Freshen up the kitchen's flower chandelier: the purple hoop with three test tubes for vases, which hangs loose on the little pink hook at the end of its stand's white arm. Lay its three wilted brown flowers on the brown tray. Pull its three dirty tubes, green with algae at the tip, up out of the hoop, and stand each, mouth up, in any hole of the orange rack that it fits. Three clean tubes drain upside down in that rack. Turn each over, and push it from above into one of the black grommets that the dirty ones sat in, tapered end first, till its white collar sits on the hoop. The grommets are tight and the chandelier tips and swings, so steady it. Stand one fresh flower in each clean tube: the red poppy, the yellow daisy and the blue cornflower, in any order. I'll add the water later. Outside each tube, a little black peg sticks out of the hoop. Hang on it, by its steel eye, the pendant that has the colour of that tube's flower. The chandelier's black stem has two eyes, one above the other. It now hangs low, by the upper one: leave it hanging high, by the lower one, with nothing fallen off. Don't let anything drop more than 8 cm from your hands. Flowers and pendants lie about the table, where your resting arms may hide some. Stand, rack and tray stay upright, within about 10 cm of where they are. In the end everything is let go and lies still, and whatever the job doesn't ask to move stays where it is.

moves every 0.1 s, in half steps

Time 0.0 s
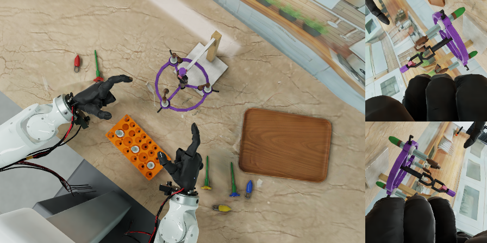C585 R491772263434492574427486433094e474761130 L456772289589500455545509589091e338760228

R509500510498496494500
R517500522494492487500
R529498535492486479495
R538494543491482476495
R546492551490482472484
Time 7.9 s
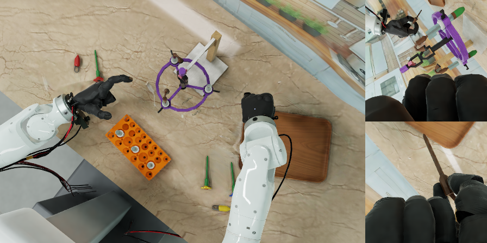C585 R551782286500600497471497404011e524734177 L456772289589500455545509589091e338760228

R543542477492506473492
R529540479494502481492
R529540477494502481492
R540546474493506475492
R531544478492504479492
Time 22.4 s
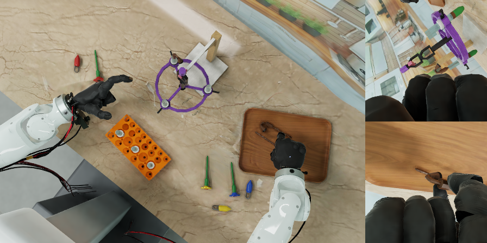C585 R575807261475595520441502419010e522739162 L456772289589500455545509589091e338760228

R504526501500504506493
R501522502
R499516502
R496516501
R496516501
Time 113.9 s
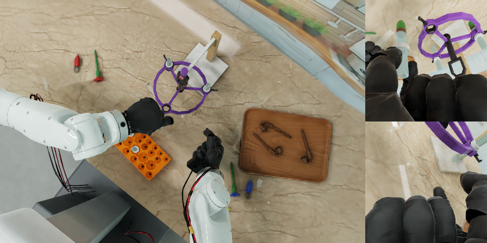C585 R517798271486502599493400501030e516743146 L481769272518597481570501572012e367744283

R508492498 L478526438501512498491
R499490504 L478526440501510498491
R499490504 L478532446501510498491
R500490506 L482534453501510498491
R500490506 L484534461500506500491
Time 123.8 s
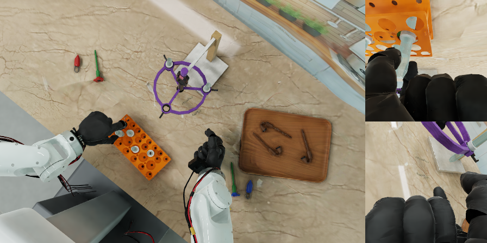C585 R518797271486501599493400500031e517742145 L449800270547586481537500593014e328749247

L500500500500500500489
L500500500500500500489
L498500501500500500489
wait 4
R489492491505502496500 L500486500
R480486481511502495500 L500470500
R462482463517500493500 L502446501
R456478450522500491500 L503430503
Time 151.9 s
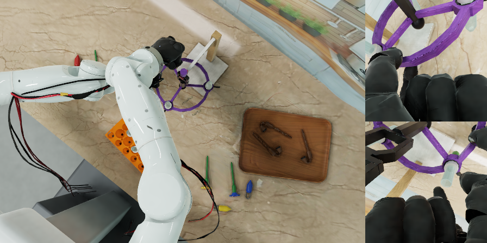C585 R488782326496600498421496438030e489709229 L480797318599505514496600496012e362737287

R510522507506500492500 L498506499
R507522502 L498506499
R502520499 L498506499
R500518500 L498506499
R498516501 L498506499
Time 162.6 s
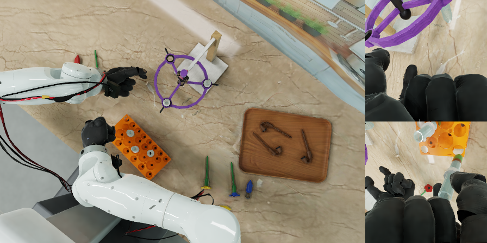C585 R439785269503600499509499400013e517712208 L467797316599505514495600497030e351733286

R501508498
R502504499
hold
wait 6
R502508499501500496490
R502512501502500491490
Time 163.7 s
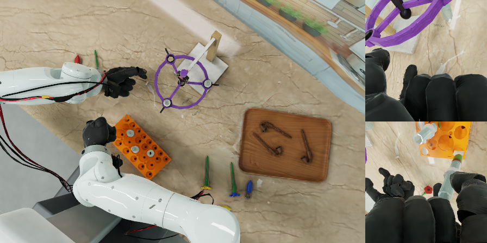C585 R440786269504600499509499400013e516712209 L467797316599505514495600497030e351733286

R502512501501500489490
R504510505501500489490
R503512503500500494490
R501514502e498516499
R500514500e500522494
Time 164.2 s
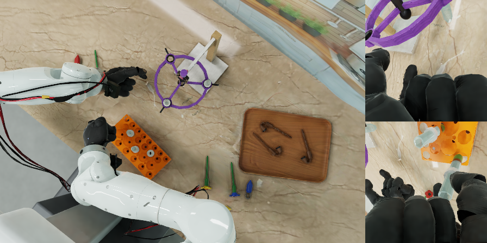C585 R440790269510599500509499400013e514713211 L467797316599505514495600497030e351733286

R499514498
R501512502
R501512502
R500516500
R498516499
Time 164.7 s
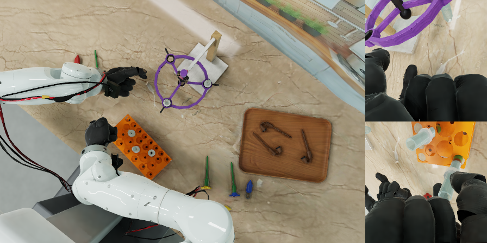C585 R441793269510599499508498400013e514716210 L467797316599505514495600497030e351733286

R498514499
R498514501e498520494
R500514500e500522492
R499516498
R501514502
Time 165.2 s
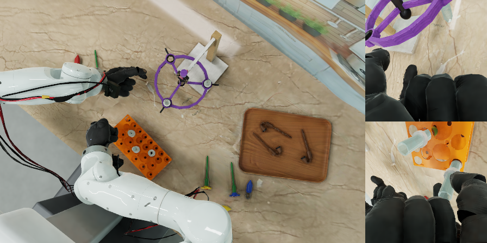C585 R441797269510599499508498400013e513720209 L467797316599505514495600497030e351733286

R499514502
R498514501
R498514499
R498508499
hold
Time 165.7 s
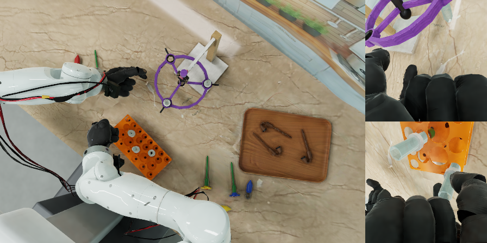C585 R440800269510599499508498400013e513721209 L467797316599505514495600497030e351733286

Re501508496
Re501508496
hold
hold
hold
R501500502502500499518
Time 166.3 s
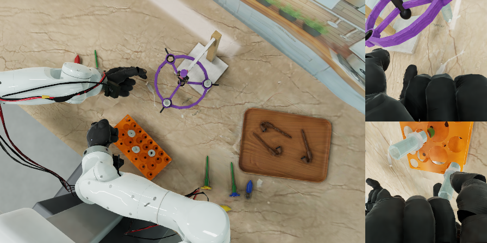C585 R440800269510599500509499400014e513722209 L467797316599505514495600497030e351733286

R501500502502500499518
R500500500500500500511
hold
hold
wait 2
R498480501
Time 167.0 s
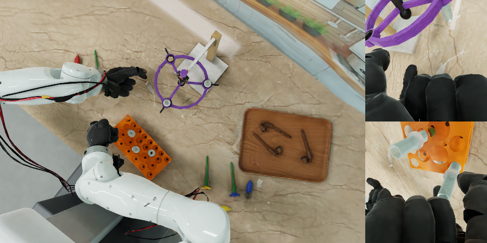C585 R440799269510599500508499400026e513722208 L467797316599505514495600497030e351733286

R496460499
R502440499501496504500
R509434495500492508500
R536452489499486517500
R557472481497480524500
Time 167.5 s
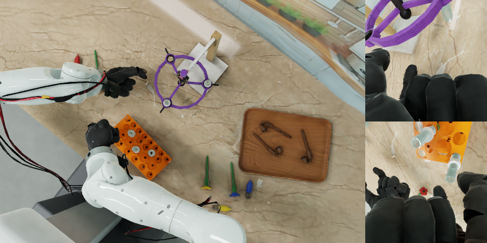C585 R443788267501600498519498402026e521716201 L467797316599505514495600497030e351733286

R579486477495484524500
R575488478497484524500
R550494487498492513500
R545498491498494509500
R536498487498488513500
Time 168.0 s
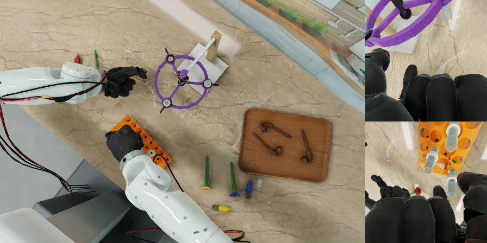C585 R456786261485599493533498406026e531712181 L467797316599505514495600497030e351733286

R545500491498492513500
R534502494498496509500
R521510494499498504500
R508516493499496504500
R507518494
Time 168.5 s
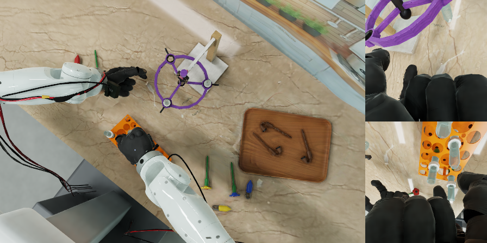C585 R461788260478597491537500407026e533711175 L467797316599505514495600497030e351733286

R505518494499498502500
R503516495
R505518494499498502500
R503516495
R503510497
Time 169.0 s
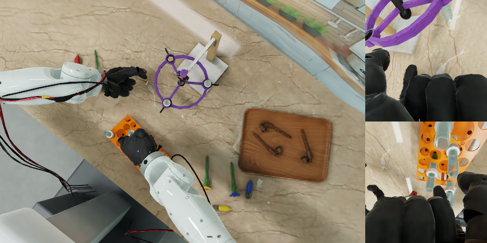C585 R462791259477597490539500408026e532712174 L467797316599505514495600497030e351733286

R501504498
hold
hold
R499514496
R498524494
R498528494
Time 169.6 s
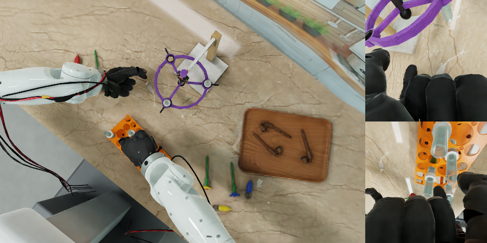C585 R462794258477597490539500408026e532713174 L467797316599505514495600497030e351733286

R499518496
R498514499
R496514499
R495516497
R495516497
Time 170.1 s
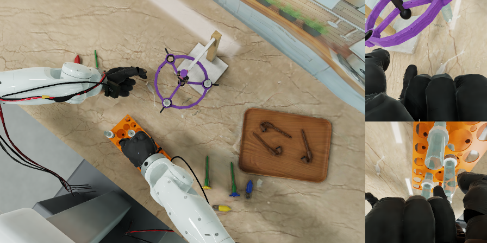C585 R462798258477597490539500408026e532715175 L467797316599505514495600497030e351733286

R496516499
R496510499
R498504499
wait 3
R498502501
hold
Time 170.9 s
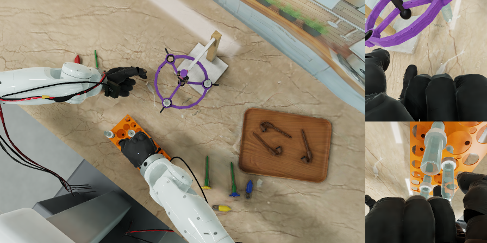C585 R461800257477597490539500408026e531716176 L467797316599505514495600497030e351733286

R498500501501498502473
R499500502501500502473
R500502500500500500490
R500500500500500500490
R500500500498500499490
hold
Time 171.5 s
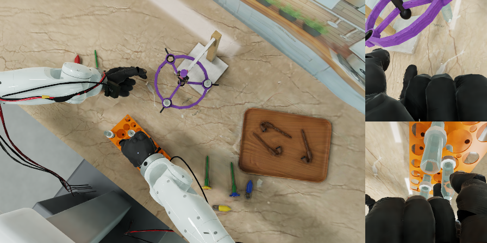C585 R461800258476597490539500408013e531716176 L467797316599505514495600497030e351733286

hold
hold
hold
R502486499 L492490488505504496500
R502472499 L483478476510506493500
R501444502 L467468458518510489500
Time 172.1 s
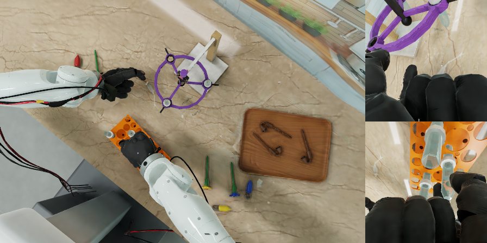C585 R461796257476596488539498408013e532714175 L466793313599500511500600503030e347731285

R499424504 L457462446523514487500
R500412506505504511490 L447462438523514487500
R500408506507510519490 L445460439523514485500
R503438503507514523490 L448464442521514488500
R501464504505514526490 L451468447519512488500
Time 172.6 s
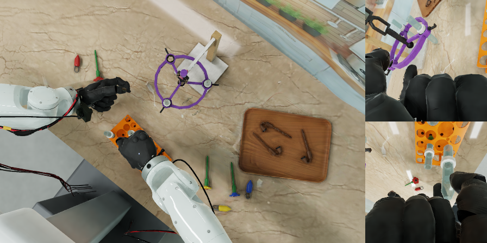C585 R461779257462592493532506406013e534709167 L455781299599484497516595525030e333722280

R502486499502510520490 L463476459514508492500
R502492499502510522490 L465476458514508492500
R502496501503514526490 L466466454519512488500
R504502501502512520490 L472478462514510492500
R502502501502514522490 L497482470509506495500
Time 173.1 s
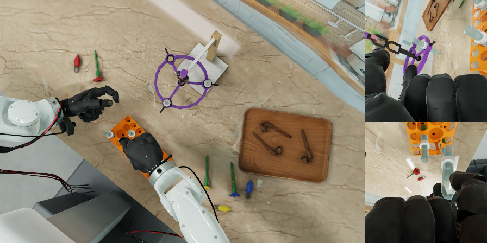C585 R460777257444583500521514403013e533712162 L448773289596477486527589537030e326715277

R503500503505516530490 L522476469510506493500
R505502503503518532490 L519482478507504494500
R507502502503518532490 L506496492
R506496505503516532490
R508496506503518532490
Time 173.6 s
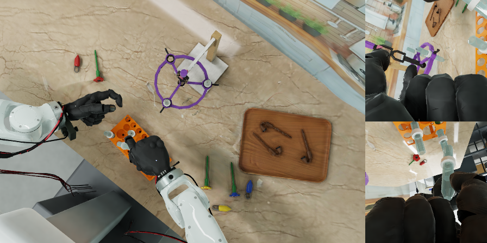C585 R461776259423563512501521402013e532717158 L451770286595474483530586540030e327716277

R509492508505518532490e490530486
R509492508505518532490
R510490512506518534490
R508490514506516534490
R509492516503516532490
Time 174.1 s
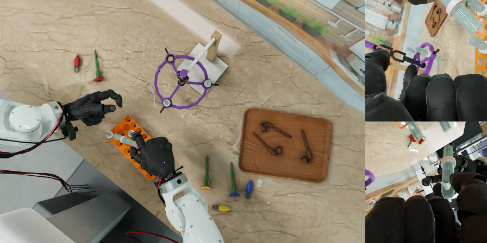C585 R463773262411536528479522405013e530724156 L451770286595474483530586540030e327716277

R511492518503518532490
R512490521505518532490
R511492524503516532490
R512494526503516532490
R512494526505516532490
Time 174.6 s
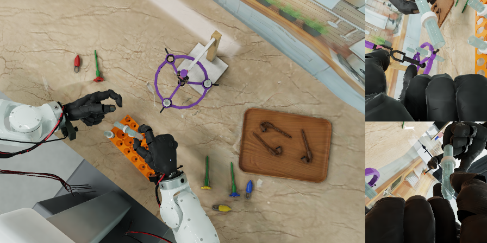C585 R467770268410508542459516410013e527731159 L451770286595474483530586540030e327716277

R511494524503516532490
R510494520502516529490
R506496515504510520490
R506496513503508518490
R508494514501510518490
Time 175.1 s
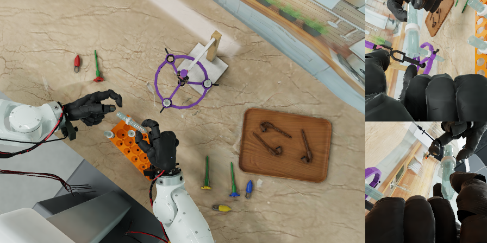C585 R469769272415488552447507415013e523737162 L451770286595474483530586540031e327716277

R505492511501510518490
R505494509502508514490
R505494509503508516490
R507492510504510520490
R502494506503506512490
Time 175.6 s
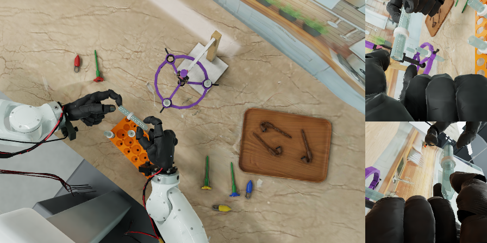C585 R470767274422475557441500419013e521741164 L451770286595474483530586540031e327716277

hold
hold
R502498501
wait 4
L509496495
L516494491
L520490490
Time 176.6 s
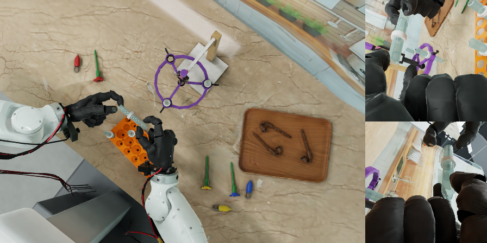C585 R470767274423474558440500420013e521741164 L452770285595475483530587540031e328717278

L515490494
L513490496
L514492498
L516492497
L516492497
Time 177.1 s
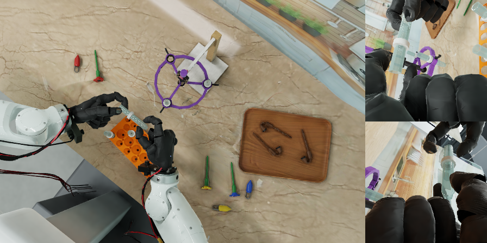C585 R470767274423474558440500420013e521741164 L456769284595475483530587540031e329720278

L514492498
L508494500
L504496501
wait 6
L500498500
L500496500
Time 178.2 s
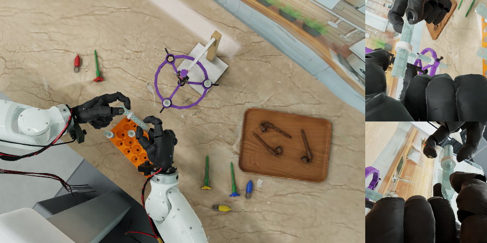C585 R470767274423474558440500420013e521741164 L457768284595474483530586540031e330721279

L500498500500502500468
L498498501500502500468
L498500501500500500490
L500500500500500500490
L500500500500500500490
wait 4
R502500499500500500520
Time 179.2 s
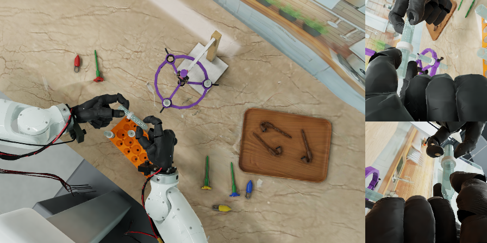C585 R470767274423474558440500420014e521741164 L457768284595474482531587540012e330720279

R502500499500500500520
R502500499500500500513
hold
hold
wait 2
R516506489 L502496508507504502490
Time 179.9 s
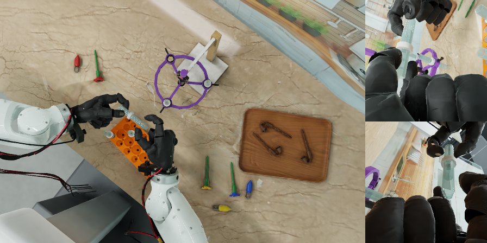C585 R471767274423473557440500420028e521741163 L457768284595475482531586540012e330719279

R533510476 L504494515514508506490
R544516471495504506500 L498478530522512510490
R544516471493506512500 L492464538526514511490
R532508480492506521500 L483446542529514513490
R522502491489508526500 L476440540529514513490
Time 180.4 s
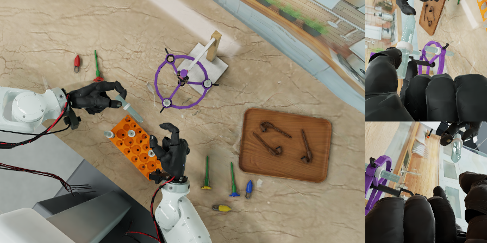C585 R481769269429468563437489423028e522738158 L455761291594490467527580553012e327712278

R509498495493504519500 L482452532521510507490
R502494501495504520500 L480454531519508509490
R505492509491508526500 L476448532524512512490
R498492507493506519500 L481454528521510507490
R493490510493506521500 L486460529521510508490
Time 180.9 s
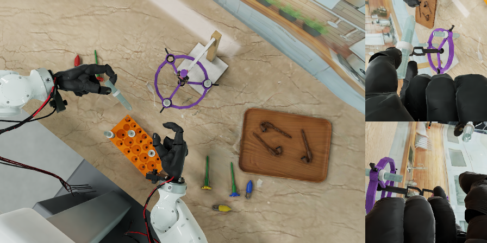C585 R484768270440460569436472429028e522738157 L450750298590505457527572564012e322703275

R494492516489510528500 L486458531527514513490
R483488521491510532500 L495460535531514514490
R480488525491510532500 L506472529531514514490
R474490526491510532500 L523486521531514512490
R471488529488510531500 L532496516530514510490
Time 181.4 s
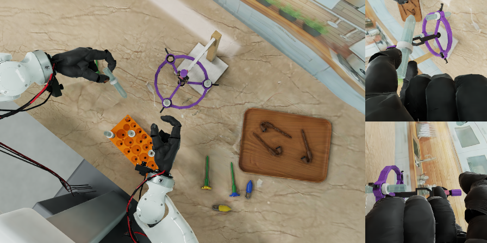C585 R481767276461454580440447440028e520742161 L451745305582530450527556578012e324703277

R467490530488510531500 L541508511528516511490
R466490533491510532500e470534527 L546516509530516510490
R464494533489512532500e465538529 L555522509530516510490
R463496531489512532500 L558528506528516511490
R461496532490512530500 L561528509528516511490
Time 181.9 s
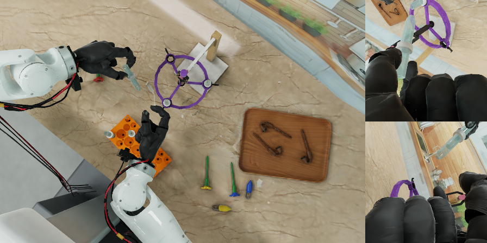C585 R474766284484456588452425454028e513750169 L463751308570553452534535587012e335713285

R464500533490514530500 L562530511526516511490
R466504535490514530500 L561528516526516511490e564540527
R468508534488514531500 L560526520528516511490e563534523
R472510533488514531500 L557524523528516511490
R472512533490516530500e436534529 L556522528529518513490
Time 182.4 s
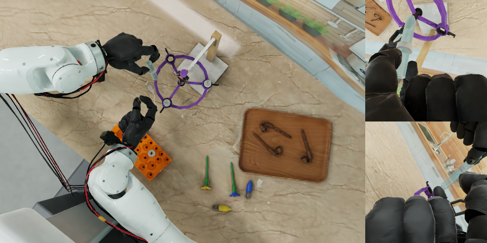C585 R467769293507464593469410468028e502756180 L477758314556572459544515588012e350720291

R479518529490518530500e429536523 L554518534529518513490
R483528526488518531500 L550516537527516513490
R491534526487518529505 L545522539527516513490
R495534524489520528505 L543524540529518513490
R502540520491520528500e439518513 L532536530524514512490
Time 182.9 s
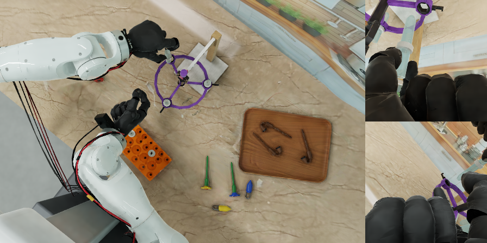C585 R465776299531478593490403480032e487762186 L488764324542587472557499582012e364720296

R506546519491520528500e438518508 L523542522519510509490
R515558515487522529500 L511528509510506505490
R518554513489522526500 L505510503
R513532509494514516500 L502500499
R510526507497512511500
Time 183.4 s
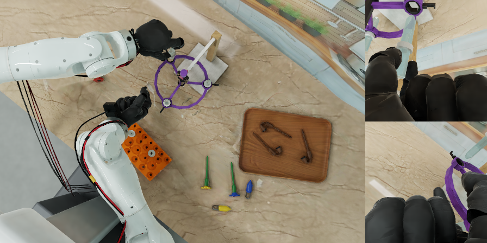C585 R469787303548492587507401488032e477764188 L491768326538589476560496580012e368720296

R512530507496512514500e472504504
R512530505496510514500e471504502
R509526504495508512500
R505516503495506506500
R506510505499506504500
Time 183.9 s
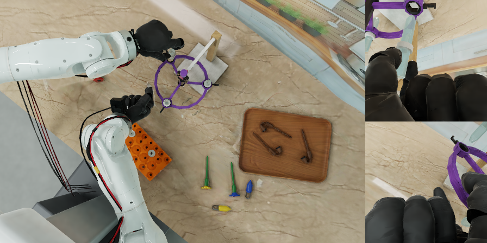C585 R472793304555500583515402490033e473764190 L491769326538590476560496580012e368720296

R508508506500504506500
R508510506498504507500
R509508508498504507500
R507508508498506507500
R508506506499504504500e483500505
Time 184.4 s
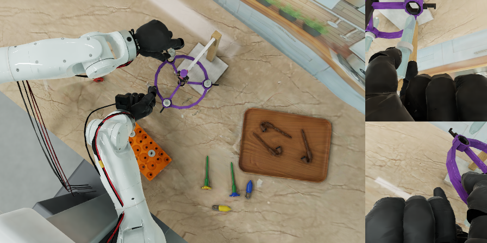C585 R474796305559504581520402491033e472764191 L491769326538590476560496580012e368720296

R501502504e485502500
R498504499
hold
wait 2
R503498512
R509496518
